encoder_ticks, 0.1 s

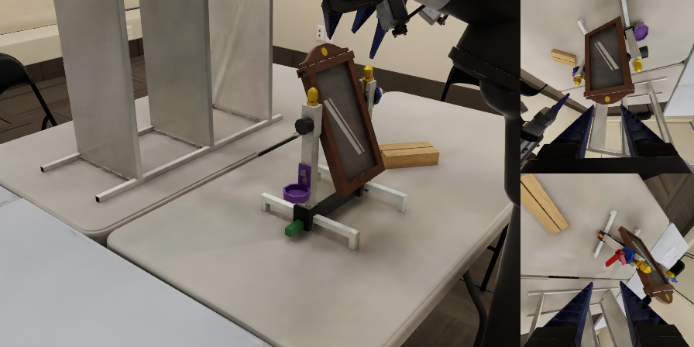R joints -93 -81 82 -87 -129 67 85, 425 -203 303, 0 44 -90, -46 79 39, 51. L joints -114 66 -71 -127 -91 -71 15, 367 18 397, 41 -26 -87, 38 92 -10, 51. Camera -206 912 640, 58 -68 -45, -76 -65 0
993,1127,2976,1054,584,2815,3010,51,748,2801,1241,607,1015,1241,2222,51

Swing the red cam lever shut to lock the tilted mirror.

993,1127,2976,1054,584,2815,3010,51,743,2806,1246,607,1023,1237,2225,52
